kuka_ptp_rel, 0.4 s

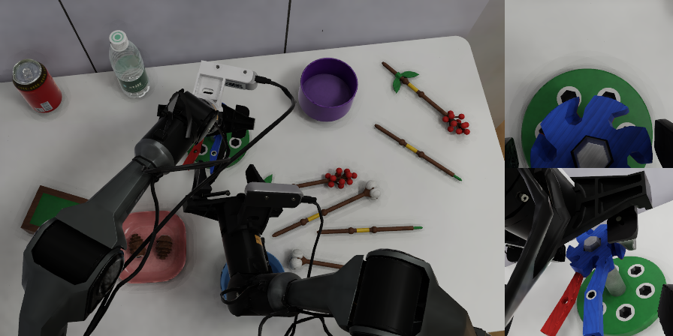R joints 66 118 -54 71 -65 -3, 343 4 150, 96 9 -26, -3 -90 -44, 86. L joints -35 129 -105 13 46 -26, 468 18 100, 42 -12 -90, -28 -96 0, 86. Camera 17 -1 1018, 35 -4 -94, -12 -99 0

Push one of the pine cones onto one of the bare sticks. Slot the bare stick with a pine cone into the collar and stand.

R: GRIP(85.2)
L: PTP_REL {A1 -0.76, A2 -4.29, A3 2.25, A4 -0.01, A5 2.17, A6 -0.35}
L: GRIP(86.1)
